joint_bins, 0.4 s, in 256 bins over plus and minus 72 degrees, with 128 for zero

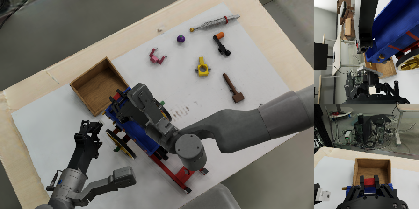R joints 54 33 -98 -103 70 -9 -58, 502 -4 167, 90 27 -33, 29 -96 0, 20. L joints -24 56 56 -108 18 3 -9, 459 88 169, 66 -64 -38, -50 0 -86, 13. Camera 189 64 1038, 27 -16 -95, -51 -86 0

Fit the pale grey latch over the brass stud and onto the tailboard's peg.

128 128 128 128 128 128 128 24 134 125 124 131 125 122 132 0
